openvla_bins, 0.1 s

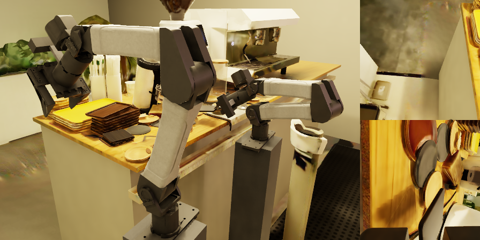R 164 -51 1281, -71 38 59, -48 -87 -2, 7. L -319 -29 775, -63 44 64, 56 -30 77, 74. Camera 481, 0 -93 -36

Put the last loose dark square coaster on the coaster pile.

128 128 128 128 128 128 0 128 128 128 128 128 128 255
